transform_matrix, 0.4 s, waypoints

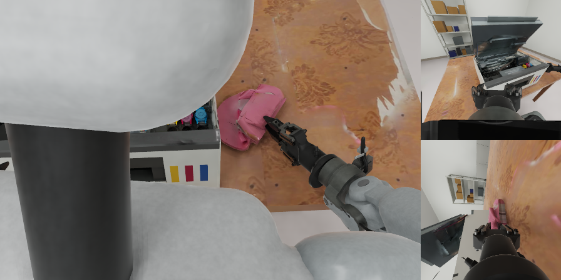R 529 -178 62, 73 64 -26, -17 -20 -97, 25. L 299 325 233, 79 -24 -56, -28 -96 2, 89. Camera -119 -109 1028, 52 5 -85, 9 -100 0
right matrix: 0.664 -0.170 0.728 0.529 -0.747 -0.195 0.636 -0.178 0.034 -0.966 -0.256 0.062; gripper: 0.025
left matrix: 0.541 -0.276 0.795 0.299 -0.141 -0.961 -0.237 0.325 0.829 0.016 -0.558 0.233; gripper: 0.089

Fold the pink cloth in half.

right matrix: 0.668 -0.172 0.724 0.535 -0.743 -0.195 0.640 -0.164 0.031 -0.966 -0.258 0.068; gripper: 0.032
